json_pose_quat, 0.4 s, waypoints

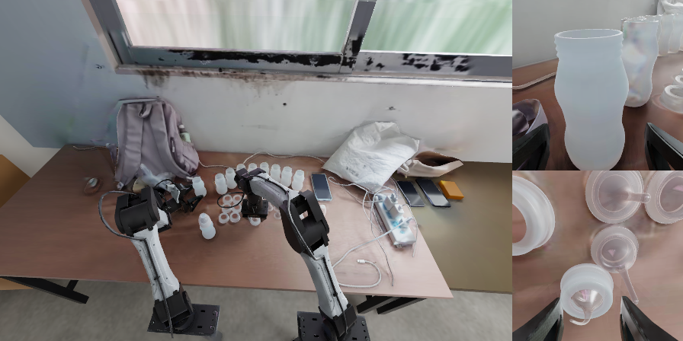R 349 28 28, -4 -3 -100, -3 -100 3, 46. L 462 307 39, 73 -68 -8, -68 -73 -2, 73. Camera -87 -3 799, 67 4 -74, 6 -100 0
{"right": {"position": [0.349, 0.028, 0.028], "rotation": [0.015, 1.000, -0.016, -0.018], "gripper": 0.046}, "left": {"position": [0.462, 0.307, 0.039], "rotation": [0.243, 0.682, -0.275, 0.633], "gripper": 0.073}}

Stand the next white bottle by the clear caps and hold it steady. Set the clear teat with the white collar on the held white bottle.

{"right": {"position": [0.355, 0.032, 0.041], "rotation": [0.005, 1.000, -0.010, -0.007]}, "left": {"position": [0.476, 0.299, 0.035], "rotation": [0.242, 0.690, -0.262, 0.630], "gripper": 0.074}}
